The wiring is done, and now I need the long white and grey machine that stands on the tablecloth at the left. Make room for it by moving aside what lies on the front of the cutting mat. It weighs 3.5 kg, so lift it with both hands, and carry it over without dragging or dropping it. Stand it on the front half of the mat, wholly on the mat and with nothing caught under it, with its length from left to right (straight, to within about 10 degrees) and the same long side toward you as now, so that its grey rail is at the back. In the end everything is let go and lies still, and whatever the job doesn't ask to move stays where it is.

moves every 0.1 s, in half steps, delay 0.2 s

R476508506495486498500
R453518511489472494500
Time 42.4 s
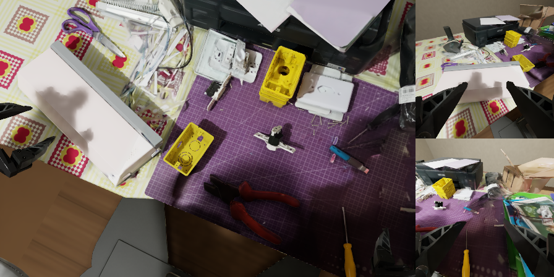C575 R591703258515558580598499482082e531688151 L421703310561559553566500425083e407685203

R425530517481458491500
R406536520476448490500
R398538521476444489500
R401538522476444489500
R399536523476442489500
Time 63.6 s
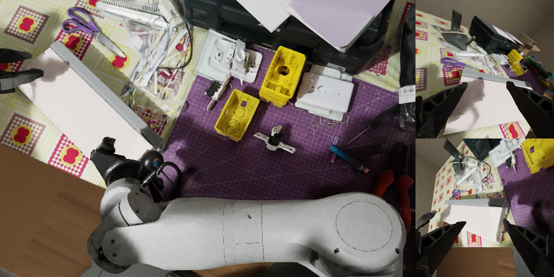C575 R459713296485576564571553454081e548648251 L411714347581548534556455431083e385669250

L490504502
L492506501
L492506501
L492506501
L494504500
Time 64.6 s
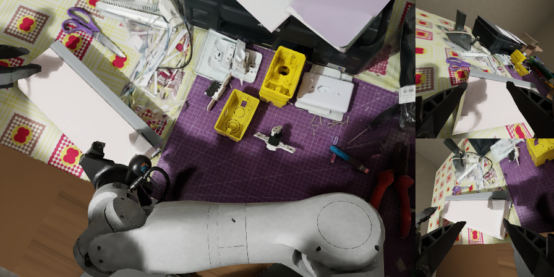C575 R457714296485576564571553454081e544651251 L409714348580548535557455432083e385667254

R493520503498502501500 L503520503500506500500
R483542507498506501500 L507542506500510500500
R486552504 L508544509
R495550498e491550478 L507534510
R501548497e497554473 L504536505e512496523
R500550494 L504540500e513496525
R496524502 L504522498
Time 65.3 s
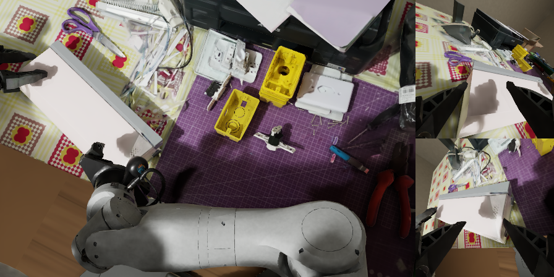C575 R455725297486576564570553452082e541659249 L410725349582548532554455429083e389667261

R495502504 L513502499
R491490508e494514492 L513498495
R491488510e494516492 L509500492
R489488511 L508500494
R488484514 L508500494
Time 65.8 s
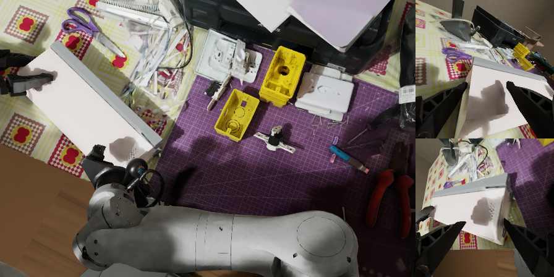C575 R454728297487577563570552451082e540664246 L412727349581549532554455429083e389667261

R485482515 L508500494e486490488
R482478519506500504500 L508500494e485488489
R480476519506498504500 L505504491
R479472522506498504500e490506498 L507502491
R478472520509498505500e492506497 L507502491
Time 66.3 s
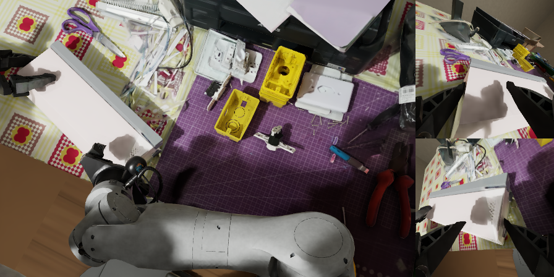C575 R454728298489579561570550448083e539664246 L413726349581548533555455429083e387666259

R480472519509498507500 L505502491
R478472520509498507500 L505502491
R478472520509496507500 L505502491
R478472520509496507500 L505502491
R480472519509498507500 L505502491
R480472519509498507500 L505502491
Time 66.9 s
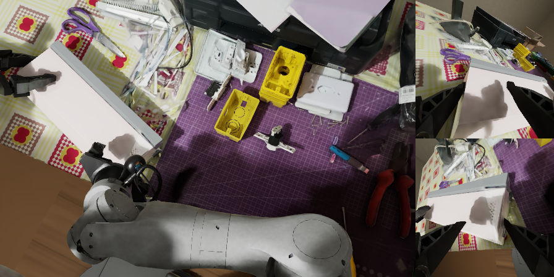C575 R454728298490580560570548448083e538665245 L413726348581549533555456429084e386665258

R478472520509498507500 L505502491
R478468520509498507500 L508500492
R477464523509498507500 L510498493
R475462524511498506500 L514496492
R473460524511496506500 L518494490
R472456527512496508500 L519492490
R469454530512496508500 L523490488
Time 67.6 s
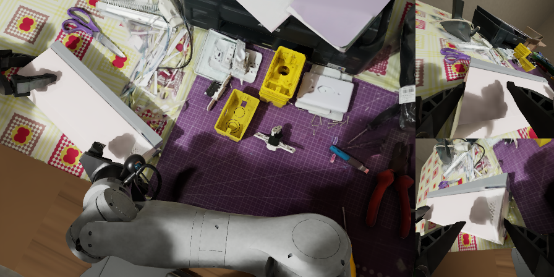C575 R454728298490580559570548447083e538665245 L413726349580550533556456430085e386665257

R468450531512496508500 L525488487500506496500e488490492
R465448534514496507500 L529486486500506496500e488488492
R462446538515496509500 L532486484500508496500
R461442541515496511500 L536484483499508492500
R461438541517496510500 L535480481498508490500
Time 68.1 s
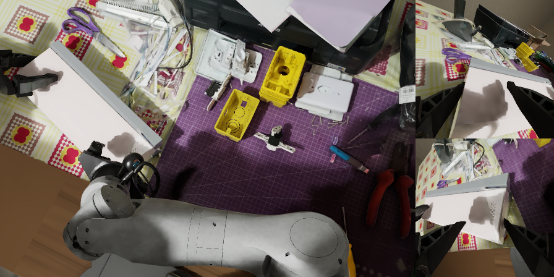C575 R454728298491581557571546446083e537665246 L414726349578552535559458431085e383664255

R461434541517496510500 L536478478500510489500
R459428541518496512500 L538474477500512489500
R458426544520494511500 L541470478500512489500
R456422545521494513500 L543466478500512489500
R456420545521494513500 L544468475499512487500
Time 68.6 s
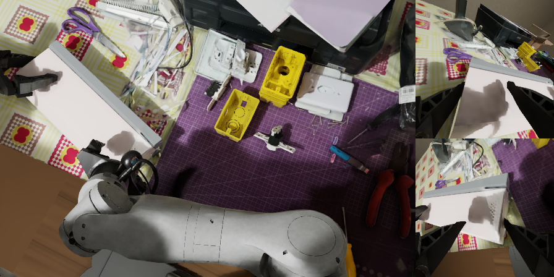C575 R454727298493583556571544445083e536664247 L413725348577553536561459432085e382663253

R455420543521494513500 L546468474499512487500
R456418545521494513500 L547466473499512487500e490488491
R457418542521494513500 L548466471498514486500e490488491
R459420541521494513500 L551470467499514487500
R463422540521492515500 L554472464497514488500
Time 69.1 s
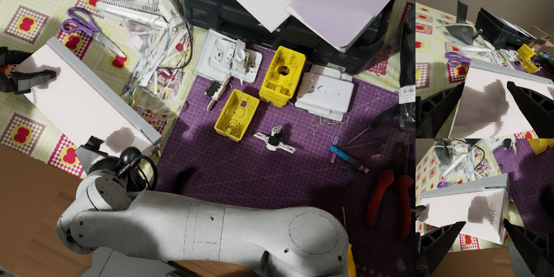C575 R454723299493583556571543444083e536662248 L414721349576553538562460433085e380661250

R467422540521492515500 L559468464498514486500
R471424540521492515500 L561470464498514486500
R471424540523492514500e510470513 L562470461498514486500
R473426540523494512500e511470515 L563474458497514484500
R475430543525492513500 L563476460497514484500
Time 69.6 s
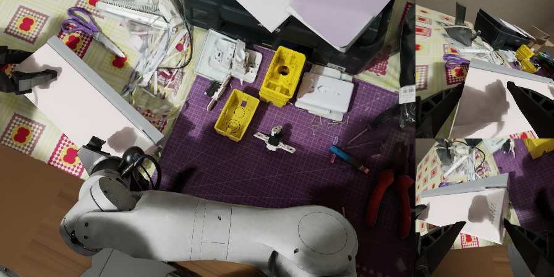C575 R457721297492584554571543444083e539661248 L416719347575554538562460433085e378660248

R479434542523492514500 L568478456498514486500
R480436541523492514500 L572476454498514486500
R479434542523490514500 L572474454497514484500
R478434540523490514500e520474507 L574474454497514484500
R478432540524490516500e520472507 L574474454497514484500
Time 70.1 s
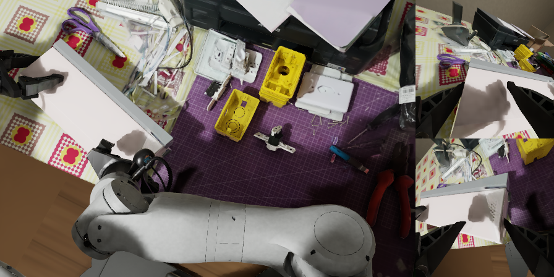C575 R461720296492584554572542445083e544659248 L419719345575554538563460433085e377660244

R478432540526490515500 L576472453497514484500
R479434542526490515500 L575472451497514484500
R474434541523490514500 L572472454497514484500
R474434541523490514500 L574472454497514484500
R474432541524490516500 L576470453497514484500
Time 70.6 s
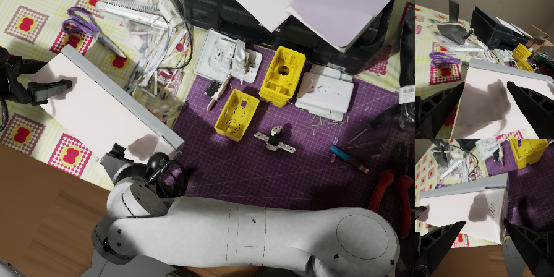C575 R468720294490584553574542447083e551656247 L424719341574554539564460434085e377662239

R476432541526490515500 L577470452497514484500
R476432541526490515500 L579470451499516483500
R476432541526490515500 L579470449499516483500
R474432541524490516500 L579468449497514484500
R474432541524490516500e518476501 L579468449497514484500
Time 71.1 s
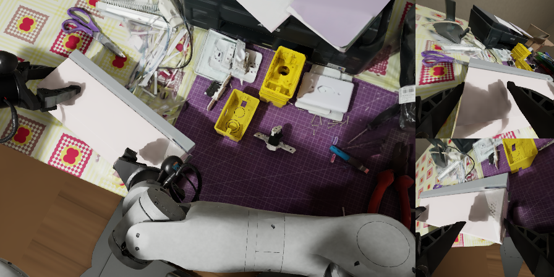C575 R473720292489584553574542448083e557656244 L429719339574554540564461434085e378663236

R472432542526490515500e515476505 L577468452497516484500
R473432544526490515500 L579468451497516484500
R472432542526490515500 L579468451499516483500
R474432541526490515500 L580468449499516481500
R473432540526488515500 L582468448497516482500
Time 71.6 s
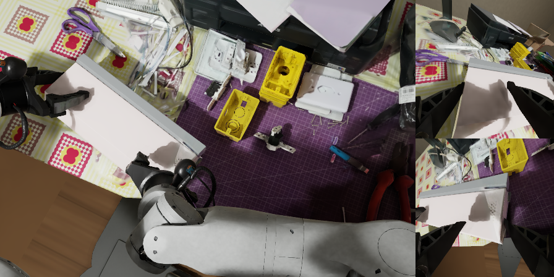C575 R479720290488584553575542449083e563654242 L433719336573555540565461435085e378664232

R472432542524488516500 L582466448497516484500
R472432542524488516500 L582466448497516484500e512518477
R471432540527490517500 L584464447497516482500e514518477
R470430541527490517500 L583462450499516481500
R468430542527488517500 L583462450501516482500
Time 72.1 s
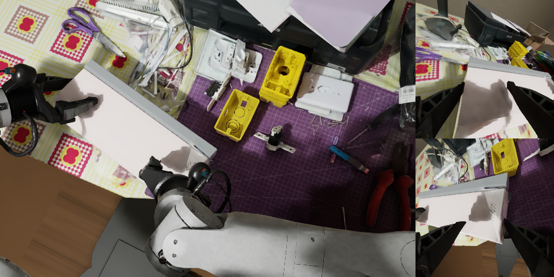C575 R485720288487585552576542451083e570652238 L438719332573555540565460436085e380667228

R468430542526488515500 L582464448499516483500
R470432541526488515500 L582466448497516482500
R470432541527488517500 L583466445497516482500
R471434538525488518500 L585466444497516482500
R470434537524488516500 L587466444497516482500
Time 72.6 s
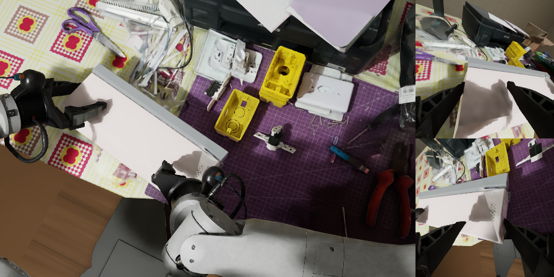C575 R490720286486584552577542452083e575651234 L442718330573555541566461436085e381669225

R471432538524488516500 L589466443499516481500
R470434537524488516500 L586468442497518482500
R470434537524488516500 L586468442497518482500
R468434537526488515500 L588466441497518482500
R469434535525488513500 L590466440497518482500
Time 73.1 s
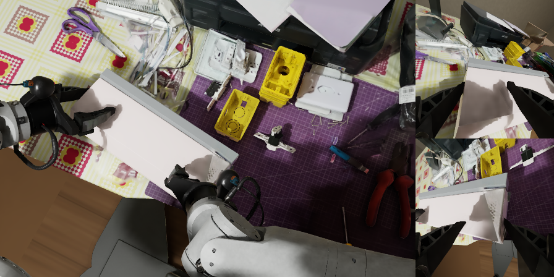C575 R496720284484584551578543454083e581649228 L447718326572555543567461436085e383670222

R469434535523486514500 L592466440497518482500
R472434536524486516500 L592466440497518482500
R470434537524488516500 L591466438497518482500
R467434536526488515500 L591466438497518482500
R465434534526486515500 L587464439496518480500
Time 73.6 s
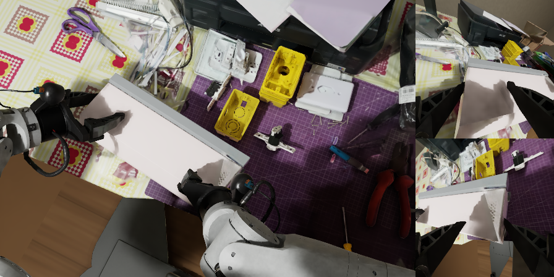C575 R502720283483584551579543455083e585648223 L452718324572555543567462437085e384671219

R465434534524486516500 L588464441496518480500
R465434536524486516500 L590464440496518480500
R466434534524486516500 L591464438496518480500
R466434532524486516500 L591462438497518482500
R464434533524486516500 L593462437497518482500
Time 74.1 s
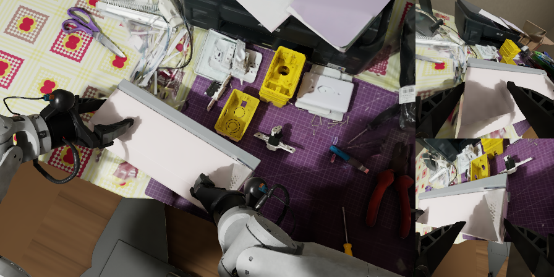C575 R507720281482584551579543457083e589646217 L457718320571555543568462437085e385673217

R464436533524486516500 L593462437498518479500
R464436533524486516500 L593462437496518480500
R461434532524486516500 L589460438496518480500
R459434532524484516500 L591458438498518479500
R461436532524484516500 L591460438498518479500
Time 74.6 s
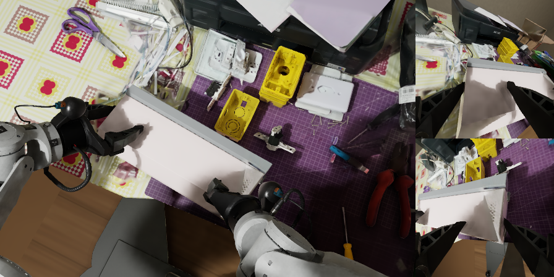C575 R513720279481584550580543458083e593643210 L462718317571556544568463437085e387674214

R460436530524484516500 L593460437495518478500
R460436528524484516500 L593458437495518478500
R458436529524484516500 L595456436496518480500
R457436527522484517500 L595456436498518479500
R457436527522484517500 L595456436497518477500
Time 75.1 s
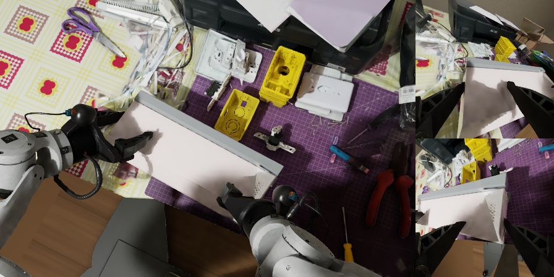C575 R519720277481584551581543460083e596641203 L466718314570556544569463438085e389675212

R453436527522484517500 L591456438497518477500e500498496
R451438527523482518500 L591454438496518480500e498498496
R452438525523482518500 L592454435495518478500
R454438524522482517500 L594452434496518476500
R454438524520482517500 L594452434497518477500
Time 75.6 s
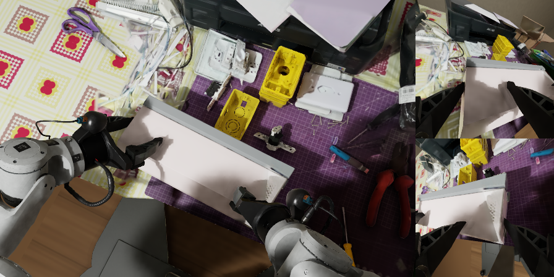C575 R526720275479584551582543462083e597639195 L472718310570556545569464438085e390675210

R451440523520482517500 L594452434495518478500
R448440522521484519500 L594452434495516478500
R448440522521482519500 L595452436497516477500
R445438523521482519500 L592450440497518477500
R442440522519482520500 L589450438497518477500
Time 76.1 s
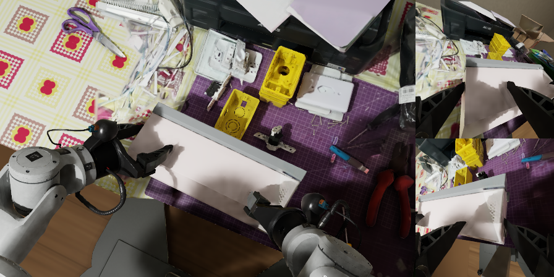C575 R532720273479584551583543463083e598637189 L477718307569556545570463439085e391676208

R442440522519482520500 L589448438497518477500e504502498
R443440524521482519500 L590448440497516477500e502502499
R440440523519482520500 L589448438496516476500
R438442524519482520500 L590450436494518476500
R437442525520482522500 L591448433494518476500
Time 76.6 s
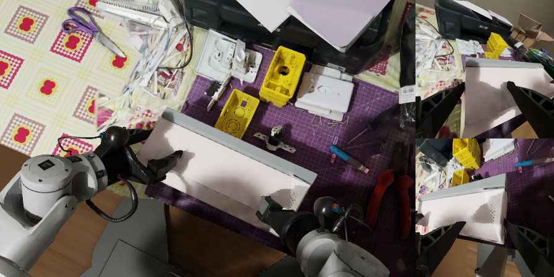C575 R537720272479584550584542465083e598635182 L481718304569556546570464439085e392676207

R432440524520482522500 L585446440496518476500
R430438523521482524500 L585444440496518476500
R430436523519480525500 L587446439497516477500
R426438525519480525500 L585446440497516477500
R426438525521480524500 L587446439496516476500
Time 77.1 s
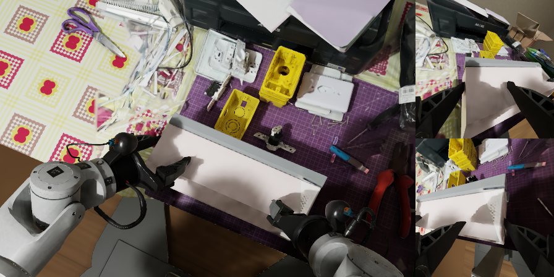C575 R542720270479584550585541466083e598634178 L486718301569556546570464439085e394677206

R424436526522480526500 L589446438496516476500
R423436524520478526500 L588444437496518476500
R424436521520476526500 L593442432496518476500
R427436518521476528500 L598444428494518476500
R433442515521474528500 L600448427494518474500
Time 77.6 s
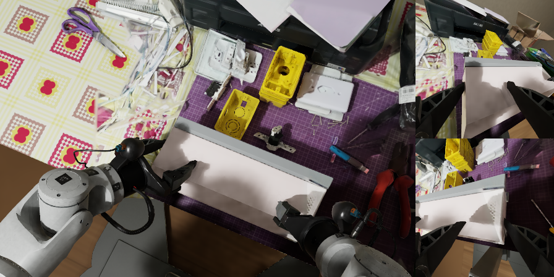C575 R545720269480585549585540465083e598633176 L488719299568556547571465439085e395678205

R439446515521474528500 L601450427494518474500
R441454514521474528500 L598454428494518474500
R443460513521472528500 L594458430494518474500
R445468513521472530500 L589460434494518476500
R445476513521472530500 L586462437492518477500
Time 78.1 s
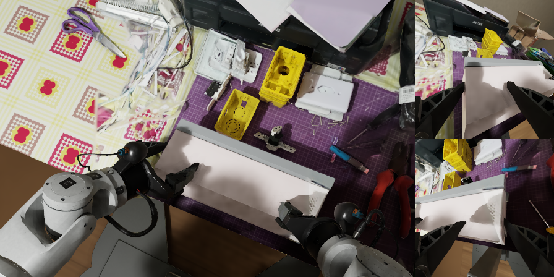C575 R546721269482585549585539465083e598633175 L489721298568556548571465439085e395678205

R449484513521472530500 L581462444494518474500
R453490511521472530500 L575462451494518474500
R462496507521472530500 L566462455495518474500
R472502505521472530500 L557462461495518474500
R480508500521472530500 L550464464496518476500
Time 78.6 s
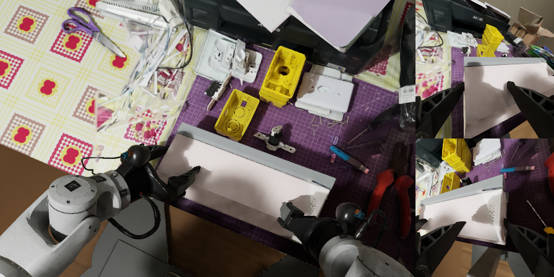C575 R547721269482585549585539465083e598633175 L490725298568556547571465440085e395678205

R491514495521472530500 L543462469496516476500
R499518492521472528500 L541464469495516478500
R512524486519472529500 L536470472496514480500
R524530479518474527500 L530476474497512482500
R531534476518474527500e488496440 L527480476496512484500
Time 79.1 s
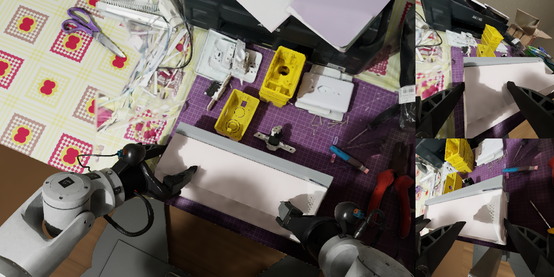C575 R546720270480584550585540466083e598633174 L488725298571554545568462438085e394677206

R541540469517476525500e485494435 L519484479496512486500
R551544457508482518500e487494438 L516486480495510487500
R542532465496500506500 L511490485496506491500
R512496493 L501488493498504494500
R514490492 L497484497498504494500
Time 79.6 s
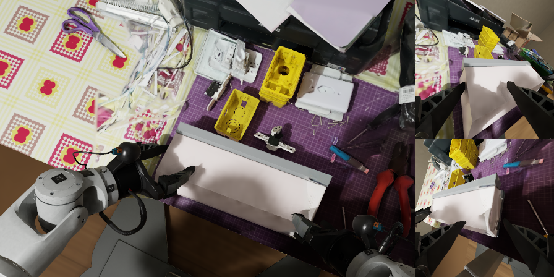C575 R551725265464576554582553480083e596632166 L488725298576550541563457436085e392676207

R514486496 L492482501
R513484499 L492484506
R506488500 L493492505
R518460492 L481462510
R532428484 L465430519
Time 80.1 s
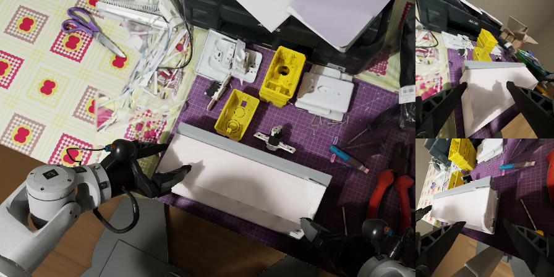C575 R554723263464577553582553479083e594630161 L486722298578549540561455435084e390674207

R527444497 L475448517
R505478507 L495484504
R490496507 L507500495
R486496508 L510498493
R490496507 L507498497
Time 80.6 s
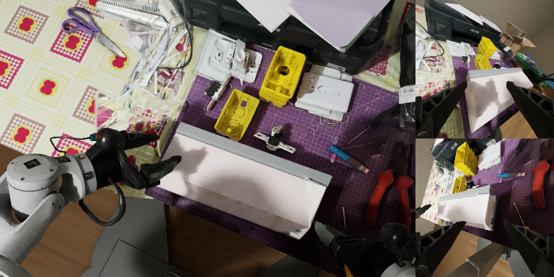C575 R559715261464577553582553479083e592629155 L482713300578549539561455435084e389673207

R495498504
R497498503
R497498503e497498493
hold
R499498503e496498491
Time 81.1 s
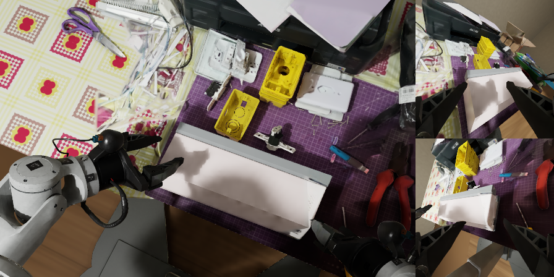C575 R557715262464577553582553479083e593629156 L483713300578549539561455435084e389673207

Re496498491
hold
hold
hold
hold
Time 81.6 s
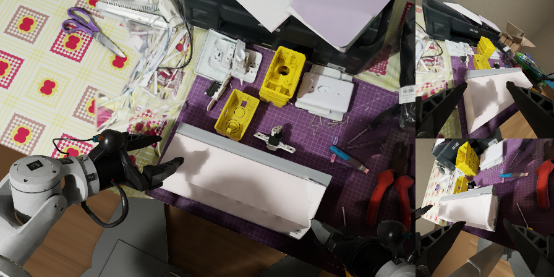C575 R557714262464576554582553479083e592629155 L483713300578549539561455435084e389673207

R514482492 L476492506
R529464486 L453484513
R549446482 L426478520
R558434478 L411476525
R555440481 L418480522
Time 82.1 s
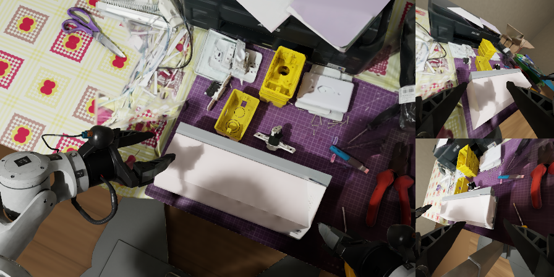C575 R561710260463576553582554480083e590628152 L477710301579548539560454435084e387671206

R547450487 L432484518
R526474494 L463492509
R511490500 L486500504
hold
hold
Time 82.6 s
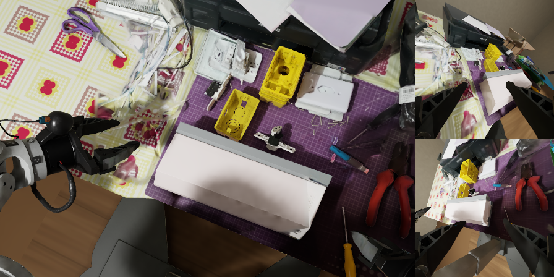C575 R570699256464576554582553480083e585628144 L463705306578549540561455435084e383665206

hold
hold
hold
hold
hold
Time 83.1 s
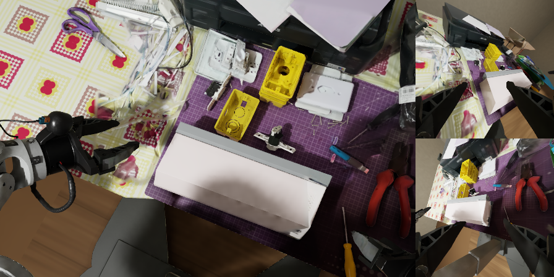C575 R570698256464576554582553480083e585628144 L462706305578549539561455435084e383664206

hold
hold
hold
hold
hold
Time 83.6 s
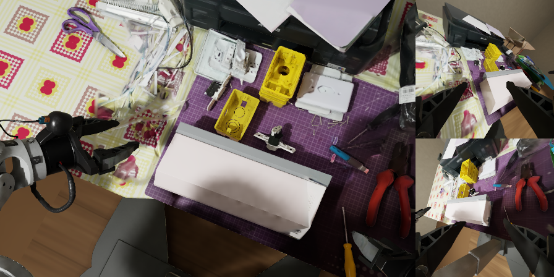C575 R570698256464576554582553480083e585628144 L462706305578549539561455435084e383664206

done
